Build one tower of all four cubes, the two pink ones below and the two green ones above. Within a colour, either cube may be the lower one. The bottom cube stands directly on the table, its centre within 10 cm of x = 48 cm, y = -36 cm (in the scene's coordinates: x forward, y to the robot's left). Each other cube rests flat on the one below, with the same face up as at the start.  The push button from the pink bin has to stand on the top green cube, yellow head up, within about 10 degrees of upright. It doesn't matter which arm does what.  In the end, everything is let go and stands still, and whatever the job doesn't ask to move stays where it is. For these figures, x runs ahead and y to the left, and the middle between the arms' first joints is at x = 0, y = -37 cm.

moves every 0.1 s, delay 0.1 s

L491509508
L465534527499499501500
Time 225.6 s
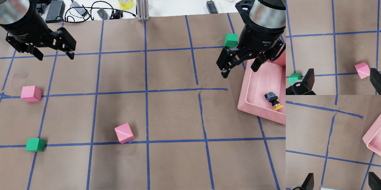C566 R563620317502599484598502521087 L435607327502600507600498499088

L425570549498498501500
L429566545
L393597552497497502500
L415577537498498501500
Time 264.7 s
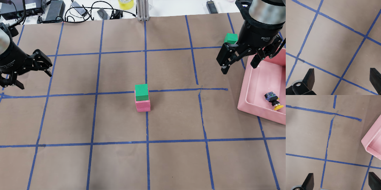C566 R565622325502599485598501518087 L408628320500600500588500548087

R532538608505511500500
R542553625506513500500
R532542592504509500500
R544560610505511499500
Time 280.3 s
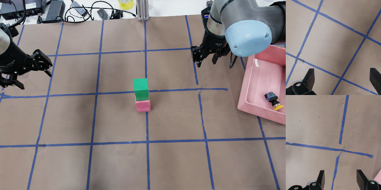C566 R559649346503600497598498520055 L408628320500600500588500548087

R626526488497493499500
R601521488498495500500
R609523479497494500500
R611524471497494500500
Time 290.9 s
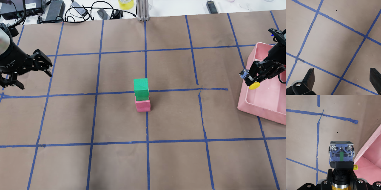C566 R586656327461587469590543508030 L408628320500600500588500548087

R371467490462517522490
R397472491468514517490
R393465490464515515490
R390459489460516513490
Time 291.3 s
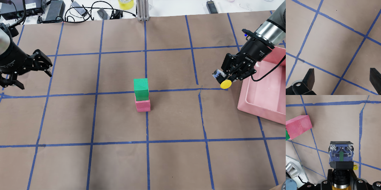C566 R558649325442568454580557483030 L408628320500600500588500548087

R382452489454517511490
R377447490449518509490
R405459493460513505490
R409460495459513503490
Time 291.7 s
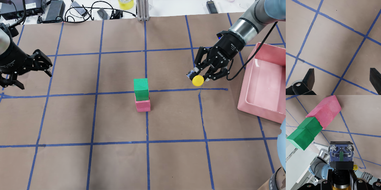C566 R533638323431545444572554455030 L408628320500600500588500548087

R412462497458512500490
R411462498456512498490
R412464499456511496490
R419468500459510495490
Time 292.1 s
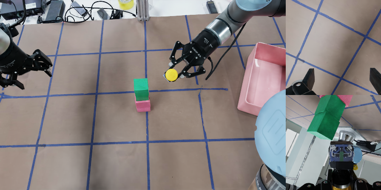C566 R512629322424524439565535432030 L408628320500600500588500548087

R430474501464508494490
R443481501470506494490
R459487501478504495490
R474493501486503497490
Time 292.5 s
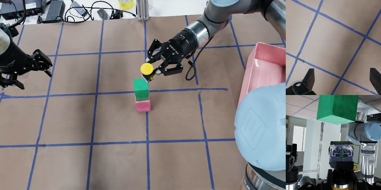C566 R493621322420507440560507421030 L408628320500600500588500548087

R485497501492502498490
R493499500496501499490
R496501500
R498501500
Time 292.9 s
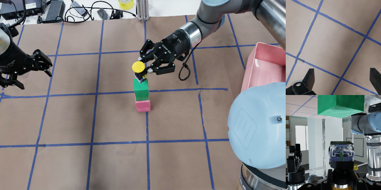C566 R489620322419504441559501419030 L408628320500600500588500548087

hold
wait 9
R500505500
R500509500
R500513501
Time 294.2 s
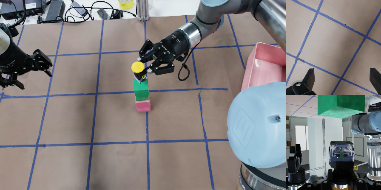C566 R489620323419504441559500419030 L408628320500600500588500548087

R500515500
R501515500
R501514500
R501513500
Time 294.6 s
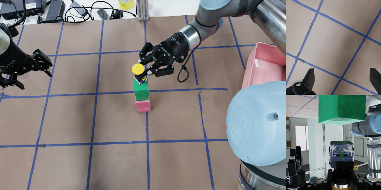C566 R489624323419504441559500419030 L408628320500600500588500548087

R501512501
R501511501
R501510501
R501509500
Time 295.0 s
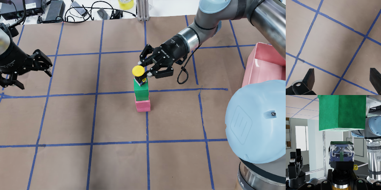C566 R489626323419504441559500419030 L408628320500600500588500548087

R501508500
R501507500
R501507500
R501506500
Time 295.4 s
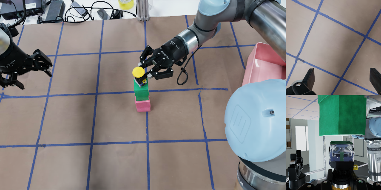C566 R489628323419504441559500419030 L408628320500600500588500548087

R501506500
R501505500
R501505500
R501505500
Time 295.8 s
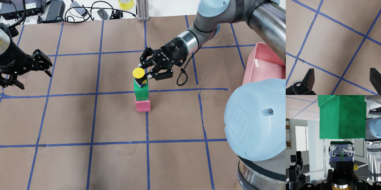C566 R489629323419504441559500419030 L408628320500600500588500548087

R501505500
R501504500
R501503500
R501503500
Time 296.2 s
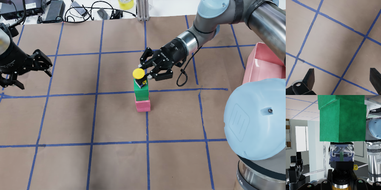C566 R489630323419504441559500419030 L408628320500600500588500548087

R501502500500500500540
R501502500500500500540
R501501500500500500540
R501501500500500500540
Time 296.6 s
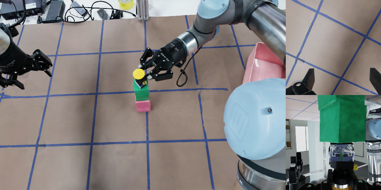C566 R489631323419504441559500419033 L408628320500600500588500548087

R501500500500500500540
R500500500500500500537
R500498500500500500521
R500496500500500500518
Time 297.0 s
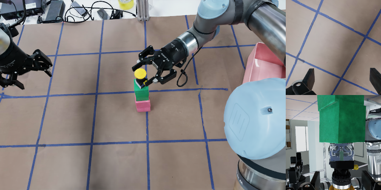C566 R489631323419504441559500419070 L408628320500600500588500548087

R500496500500500500515
R500496500500500500505
R500496500
R500497500
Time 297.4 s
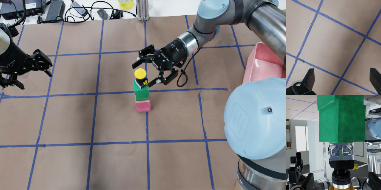C566 R489631323420504441559500419087 L408628320500600500588500548087

R500497500
R500497500
R500498500
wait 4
R506496506
R521487520
R542475536
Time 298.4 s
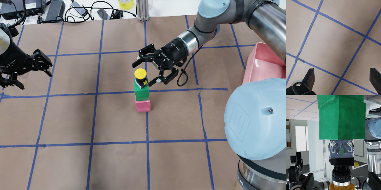C566 R489629323420504441559500419087 L408628320500600500588500548087

R560466548
R570463551
R563467543
R546477530
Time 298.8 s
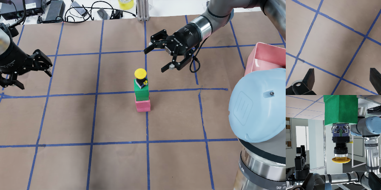C566 R502622333419505441559500419087 L408628320500600500588500548087

R529487518
R516494509
R508498505
R503500502
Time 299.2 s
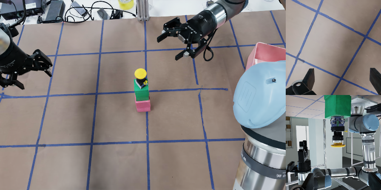C566 R510617339419505441559500419087 L408628320500600500588500548087

R501502501
R500502501
R500503501
R500503501
R500502501
R500502501
R500502501
R500502501
R500503501
R500503500
R500502500
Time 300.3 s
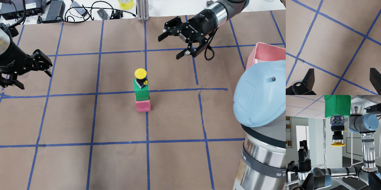C566 R511617339419504441559500419087 L408628320500600500588500548087

hold
hold
hold
hold
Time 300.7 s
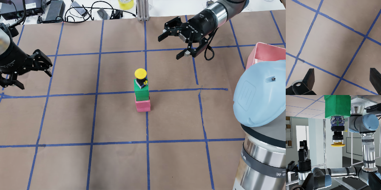C566 R511617339419504441559500419087 L408628320500600500588500548087

hold
hold
hold
hold
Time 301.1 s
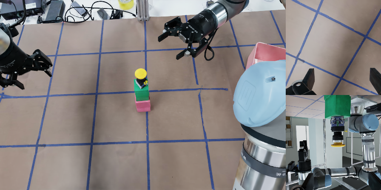C566 R511617339419504441559500419087 L408628320500600500588500548087

hold
hold
hold
hold
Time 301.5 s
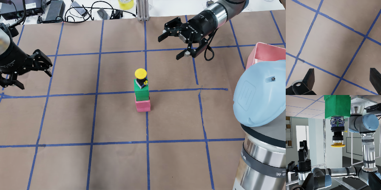C566 R511617339419504441559500419087 L408628320500600500588500548087

done
